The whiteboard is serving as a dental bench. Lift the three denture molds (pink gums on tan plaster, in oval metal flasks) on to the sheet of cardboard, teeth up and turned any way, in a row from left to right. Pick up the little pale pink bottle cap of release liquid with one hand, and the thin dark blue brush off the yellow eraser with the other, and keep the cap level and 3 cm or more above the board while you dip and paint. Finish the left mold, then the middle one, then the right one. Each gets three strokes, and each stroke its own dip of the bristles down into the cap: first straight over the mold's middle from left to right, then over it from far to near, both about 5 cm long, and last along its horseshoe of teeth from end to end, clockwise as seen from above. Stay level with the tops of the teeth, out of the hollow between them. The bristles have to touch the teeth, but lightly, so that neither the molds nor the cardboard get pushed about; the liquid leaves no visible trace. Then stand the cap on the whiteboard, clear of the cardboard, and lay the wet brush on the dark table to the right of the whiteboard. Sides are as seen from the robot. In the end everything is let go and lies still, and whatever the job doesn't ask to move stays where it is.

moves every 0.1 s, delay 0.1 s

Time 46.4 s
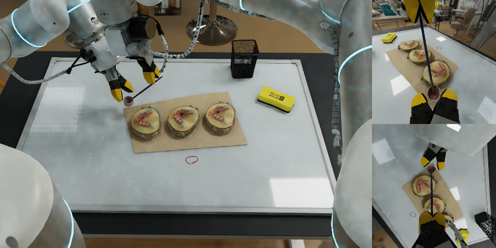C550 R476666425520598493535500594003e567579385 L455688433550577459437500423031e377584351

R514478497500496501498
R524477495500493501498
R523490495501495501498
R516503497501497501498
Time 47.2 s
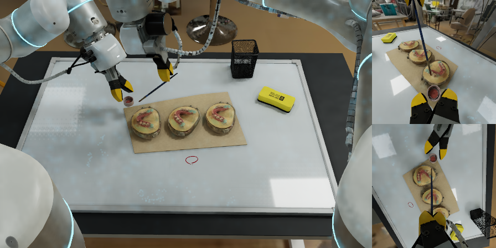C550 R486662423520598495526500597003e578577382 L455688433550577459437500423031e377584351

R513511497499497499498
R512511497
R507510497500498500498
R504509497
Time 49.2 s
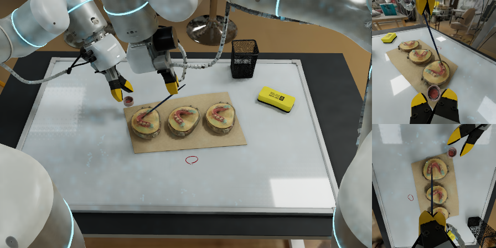C550 R489664417521598499505500600003e583576380 L455688433550577459437500423031e377584351

R479486514500513501498
R479486514500513501498
R485490510500507501498
R492496504
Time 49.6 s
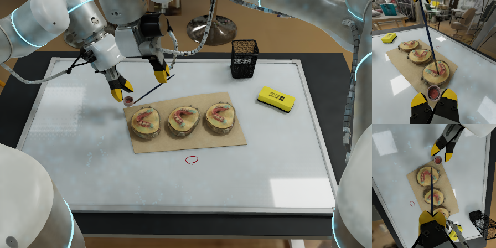C550 R483659421520598495522500598003e576577383 L455688433550577459437500423031e377584351

hold
hold
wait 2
R497503502500503500498
R494506504500506500498
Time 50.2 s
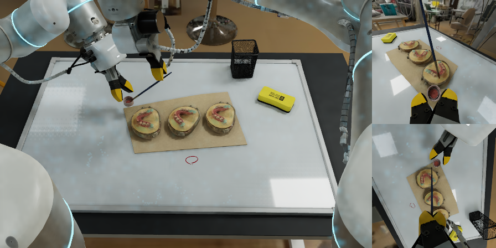C550 R481659422520598495524500597003e574577383 L455688433550577459437500423031e377584351

R492509505500507500498
R492509506499507499498
R493511505499505499498
R493512504500504500498
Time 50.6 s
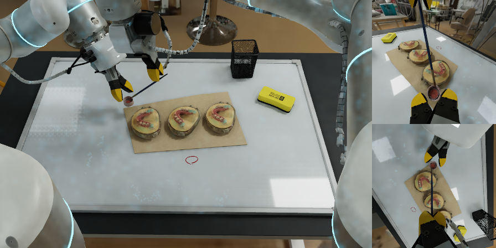C550 R478662424520598493532500595003e571578384 L455688433550577459437500423031e377584351

R495512502
R497512501
R498508500
R499505499
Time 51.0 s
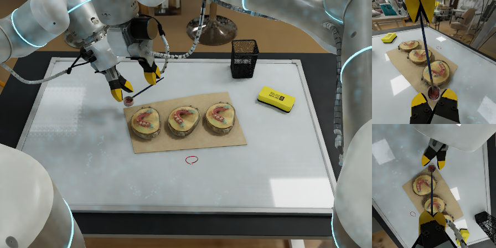C550 R476666425519598493535500594003e568579385 L455688433550577459437500423031e377584351

R502494499
R505485499
R510481497500496501498
R514482494500492501498
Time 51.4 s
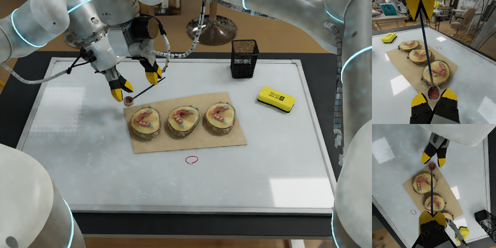C550 R478664424520598493534500594003e569578384 L455688433550577459437500423031e377584351

R519484491500490500498
R519485490500490501498
R516493492501492501498
R515502493501493500498
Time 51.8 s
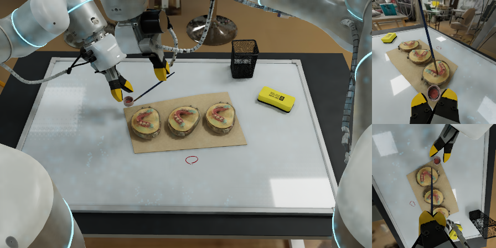C550 R484658421520598495521500598003e577577383 L455688433550577459437500423031e377584351

R514508493500493500498
R514509493500494500498
R515508494500494499498
R514508493500494499498
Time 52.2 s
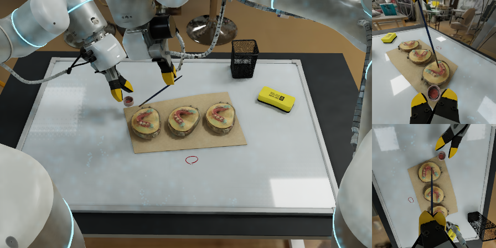C550 R489660419520598498512500599003e583576381 L455688433550577459437500423031e377584351

R513508493500494500498
R513509493499494500498
R514509494499494500498
R513509493500494500498
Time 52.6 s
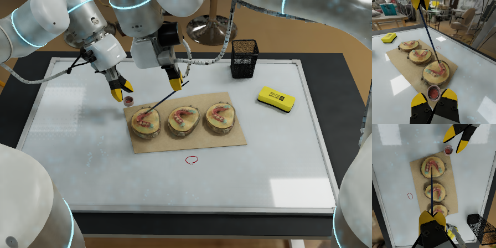C550 R493664417520598499503500600003e587575379 L455688433550577459437500423031e377584351

R514508492500494500498
R513508493500494499498
R507508496500497499498
R500509498
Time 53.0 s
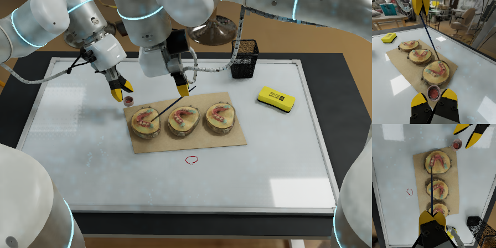C550 R497666415521598501495500600003e591575377 L455688433550577459437500423031e377584351

R495508500
R493508500500501500498
R491505501500502500498
R490503501500502500498
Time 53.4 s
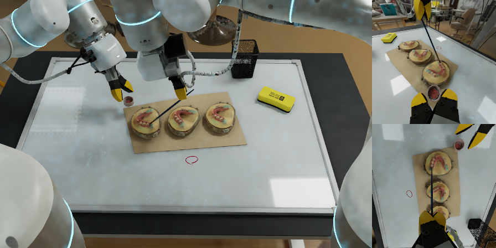C550 R495669415521598501496500600003e590576378 L455688433550577459437500423031e377584351

R488501502500502500498
R488500502500502500498
R488500502500503500498
R488500503500503500498
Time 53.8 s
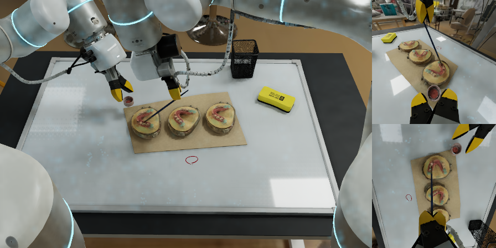C550 R491670416521598501499500600003e585576380 L455688433550577459437500423031e377584351

R490500504499504500498
R491500504499505500498
R495500506500506500498
R496500506500506500498
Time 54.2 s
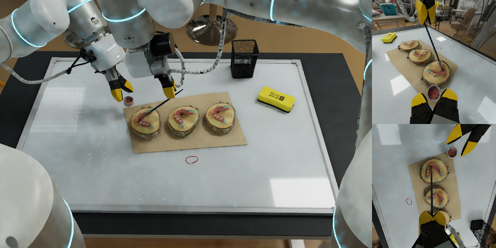C550 R488670417521598499506500600003e582577381 L455688433550577459437500423031e377584351

R500500507500506500498
R502500507500506501498
R505500506500505501498
R508500505500505500498
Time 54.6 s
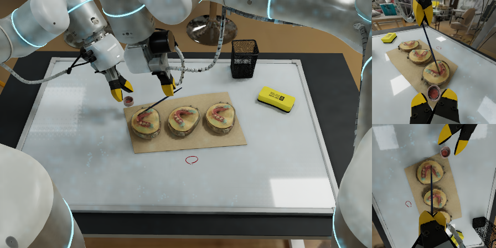C550 R488670419521598497514500599003e581577381 L455688433550577459437500423031e377584351

R510500504500504500498
R511500504500503500498
R512501503500503500498
R512501502500503500498
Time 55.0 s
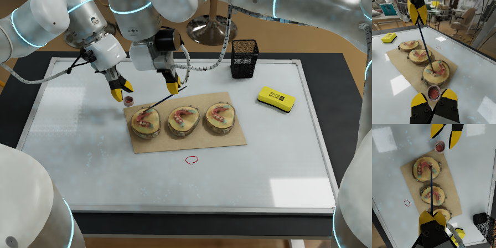C550 R491670421521598497519500598003e583577381 L455688433550577459437500423031e377584351

R512500502499503500498
R512500503
R509496503500502500498
R505491501
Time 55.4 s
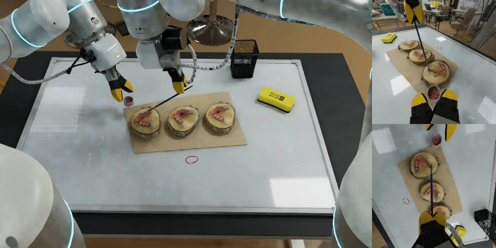C550 R495670422521598495522500598003e586576380 L455688433550577459437500423031e377584351

R517482503500503500498
R530476505500505501498
R540472509501506501498
R542472509501506501498
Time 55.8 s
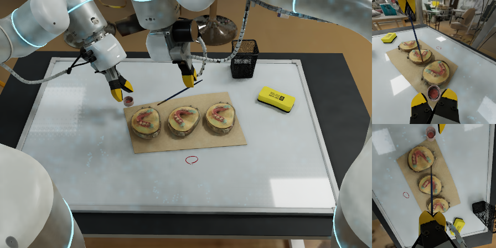C550 R504664422521598494526500596003e591575377 L455688433550577459437500423031e377584351

R525482505500504501498
R509492502
hold
hold
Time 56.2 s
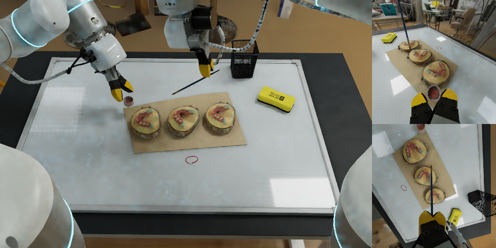C550 R512658424520598493531500595003e599573373 L455688433550577459437500423031e379584352

hold
L529499505e512499512
L583499510e534498534
L603500505e544498541
L571502493499506500490e530499527
L526503492499504500490
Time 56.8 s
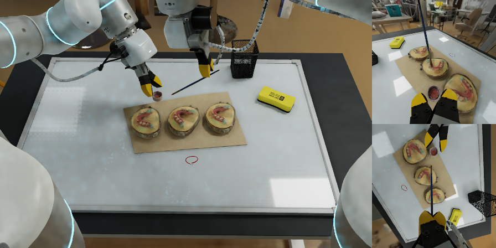C550 R512658424520598493531500595003e599573373 L480687437551577460438501422031e387584360

L499503499
L496501501
hold
hold
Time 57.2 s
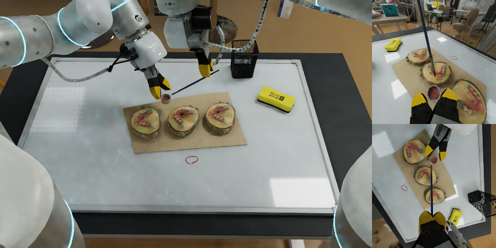C550 R512658424520598493531500595003e598573374 L483688436550577459436500423031e389584362

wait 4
R497504503
R494509505
R494512506
R494513505
R494513505500503500498
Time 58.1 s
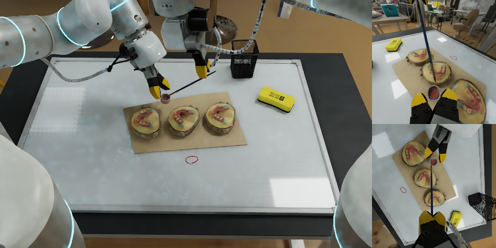C550 R510661426519598493531500595003e597574375 L483688436550577459437500423031e389584362

R493513504500504500498
R494513503500503499498
R494513502
R495514501
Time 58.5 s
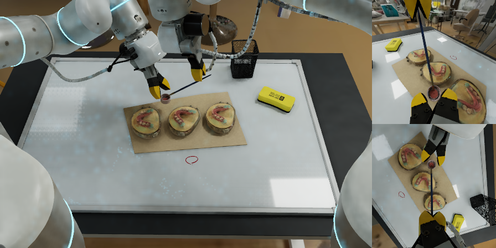C550 R507665427519598493534500594003e594575376 L483688436550577459437500423031e389584362

R498510501
R501506500
R503494500
R506486500
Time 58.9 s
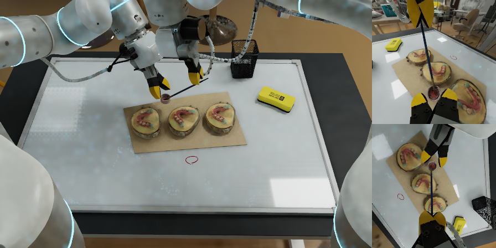C550 R506667427520598492534500594003e593575377 L483688436550577459437500423031e389584362

R511482496501494501498
R517483492501488501498
R515495489500489500498
R510506492500492500498
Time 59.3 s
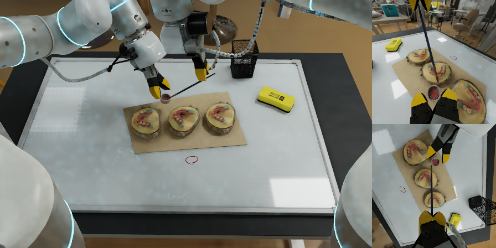C550 R510662425520598495524501597003e597574374 L483688436550577459437500423031e389584362

R508512493500493499498
R510514492500493499498
R509514493500493499498
R509513493500494499498
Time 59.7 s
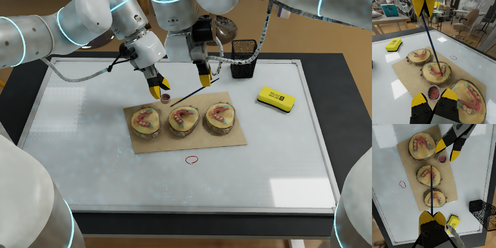C550 R512665422520598497513500599003e601574373 L483688436550577459437500423031e389584362

R507512495500497500498
R506510498
R510509500
R512509500
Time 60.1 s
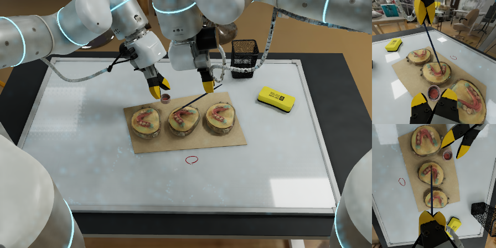C550 R514669421520598498509500600003e603575371 L483688436550577459437500423031e389584362

R515506500
R517503500
R518502501
R517502501
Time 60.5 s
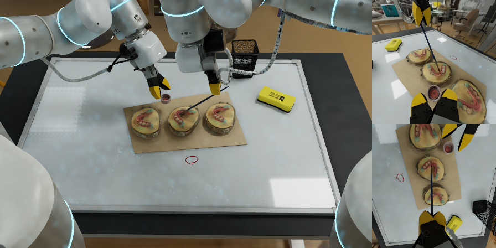C550 R519671421520598498509500600003e606575369 L483688436550577459437500423031e389584362

R517502500
R517502500
R517502501
R517502501
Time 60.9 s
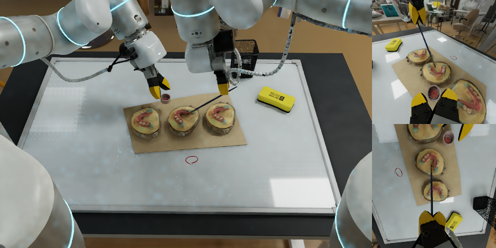C550 R525671421520598498509500600003e610574366 L483688436550577459437500423031e389584362

R512497500
R508492500
R488483504501505500498
R471477509501510500498
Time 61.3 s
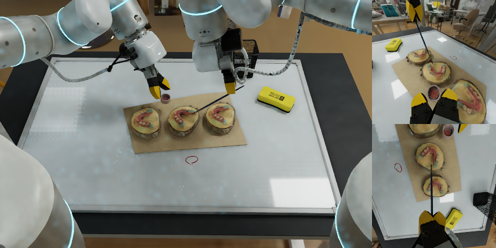C550 R529669421521598497511501599003e612574365 L483688436550577459437500423031e389584362

R458474514501511500498
R456474515500512501498
R471483511500507501498
R488493507
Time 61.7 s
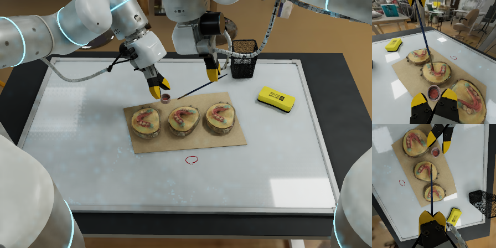C550 R516660424520598494526501597003e602573371 L483688436550577459437500423031e389584362

R499500502
hold
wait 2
R496505502500502500498
R492508503500503500498
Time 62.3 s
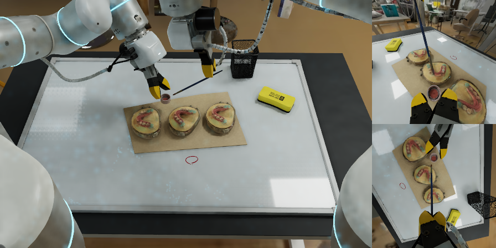C550 R514659425520598494527500596003e600573373 L483688436550577459437500423031e389584362

R491510503500503500498
R490510502500503500498
R490511502500503500498
R490511502500503500498
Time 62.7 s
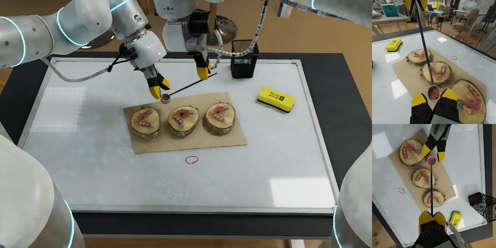C550 R510663426519598494532500595003e597574375 L483688436550577459437500423031e389584362

R491512502
R493512501499502500498
R494513500
R497509501
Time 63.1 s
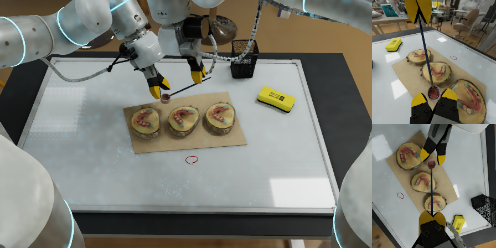C550 R507667427519598493535500594003e593575376 L483688436550577459437500423031e389584362

R499504500
R502493500
R505484499500499500498
R515479498501496500498
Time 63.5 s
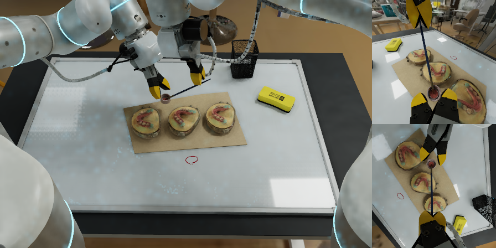C550 R507667427520598492535501594003e593575376 L483688436550577459437500423031e389584362

R524478496501493501498
R523490496500495501498
R517502498500498500498
R512510497500498500498
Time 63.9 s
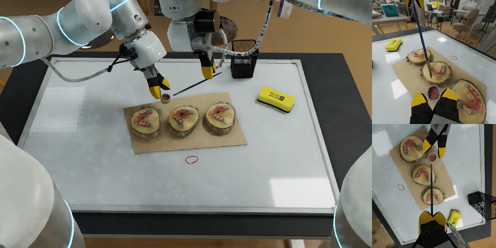C550 R514662426520598494529500596003e600573373 L483688436550577459437500423031e389584362

R511512496
R513512497500498500498
R513511498
R512511497500498499498
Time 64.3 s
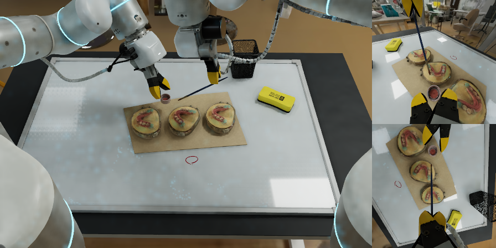C550 R518666425520598495526500597003e603574371 L483688436550577459437500423031e389584362

R512511497500497499498
R507511496
R504510497500498500498
R502508496500496500498
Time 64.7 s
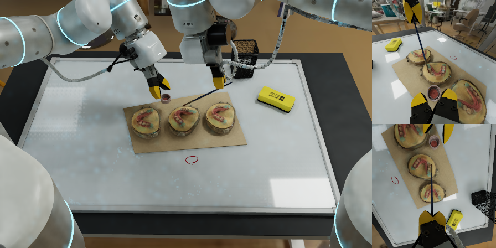C550 R522670425521598495523500597003e605574370 L483688436550577459437500423031e389584362

R502506494499495500498
R502504493499493500498
R502502492500492500498
R502501491500493500498
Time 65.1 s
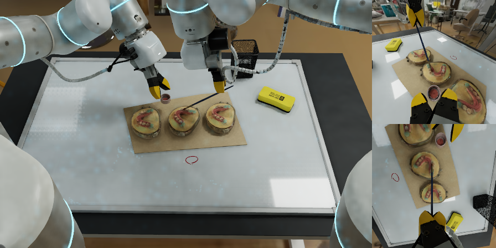C550 R522672423521598497515500599003e607574369 L483688436550577459437500423031e389584362

R501501491500493500498
R501501493500492500498
R501501492500492500498
R501501492500492501498
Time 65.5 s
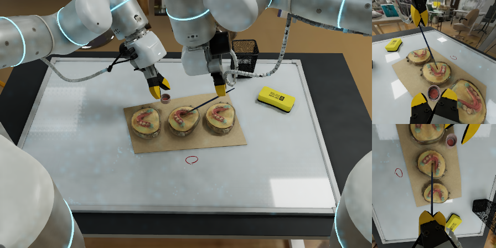C550 R522672420521598499504500600003e609574368 L483688436550577459437500423031e389584362

R501500492500492501498
R501496494500495500498
R500491496
R490485505500507500498
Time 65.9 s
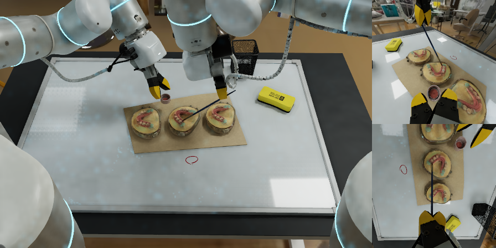C550 R523671418521598501496500600003e610574367 L483688436550577459437500423031e389584362

R480481513500516501498
R471479520501518501498
R469479521501518501498
R479486514500510501498
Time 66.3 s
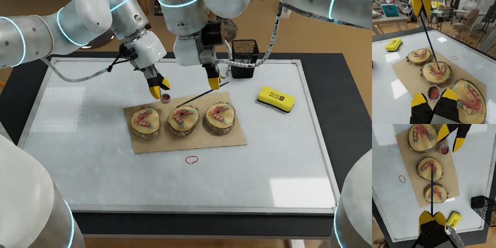C550 R517665421521598496517500598003e604573370 L483688436550577459437500423031e389584362

R490494508
R499499502
hold
hold
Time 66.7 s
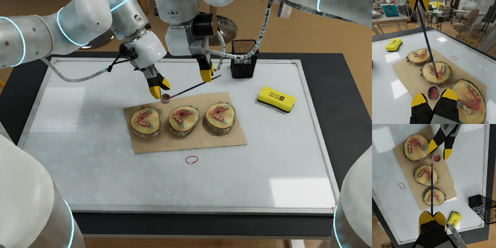C550 R513662424520598495523500597003e599573373 L483688436550577459437500423031e389584362

hold
R496503500500503500498
R493506501500507500498
R491508504500507500498
R492508505500506500498
R492510505500505500498
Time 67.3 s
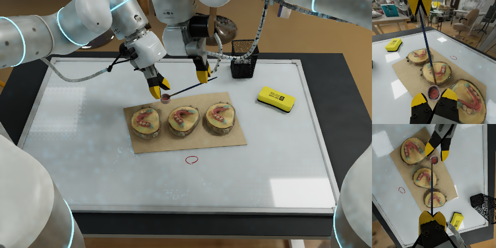C550 R510664425519598494531500595003e597574374 L483688436550577459437500423031e389584362

R493512504500504500498
R494513502
R495513501
R496508500
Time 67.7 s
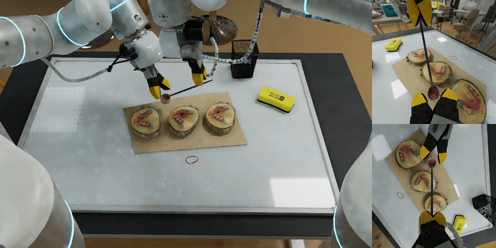C550 R508668426519598493535500594003e594575376 L483688436550577459437500423031e389584362

R498504499
R502493500
R505485499
R510482497500495500498
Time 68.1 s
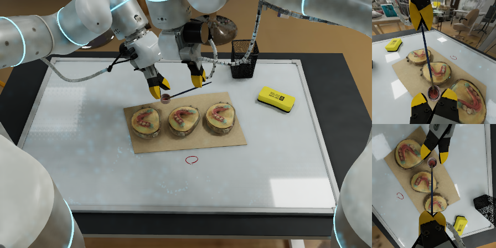C550 R508668426520598492535500594003e594575376 L483688436550577459437500423031e389584362

R514484494501490500498
R516486491501489500498
R516487489500489501498
R514495491500491501498
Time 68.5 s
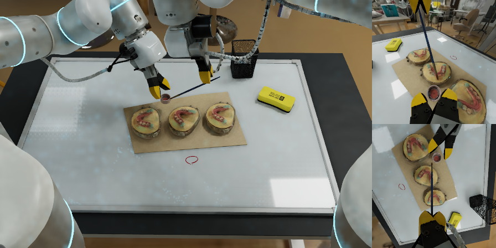C550 R513663423521598495522500598003e599573373 L483688436550577459437500423031e389584362

R512503493501492500498
R511508493501493500498
R511510491500492500498
R512510492500492500498
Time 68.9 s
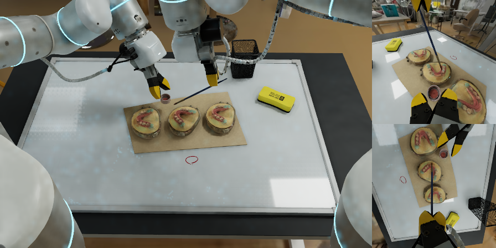C550 R517663421520598498510500599003e605573370 L483688436550577459437500423031e389584362

R511510492500493499498
R510509492500493499498
R509509492500493500498
R510510492500493500498
